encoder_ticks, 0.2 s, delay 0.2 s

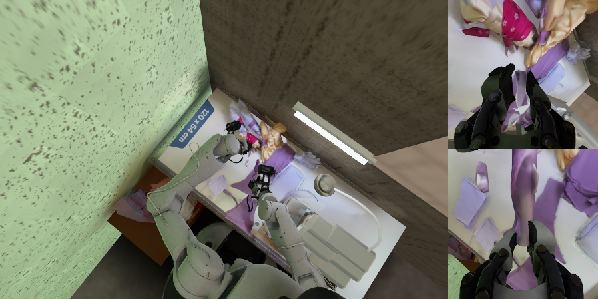R joints -53 -102 30 -76 -54 39 54, 370 235 102, 35 50 -79, 40 -84 -36, 12. L joints 62 -39 -67 -86 -10 41 -50, 480 340 112, 39 -32 -86, 58 -64 50, 14. Camera 218 303 1330, 15 10 -98, 57 -82 0
1440,891,2384,1188,1439,2487,2668,12,2755,1601,1284,1071,1935,2514,1477,14

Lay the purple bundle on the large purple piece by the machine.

1422,910,2382,1152,1445,2493,2681,0,2716,1618,1327,1103,1984,2447,1443,0
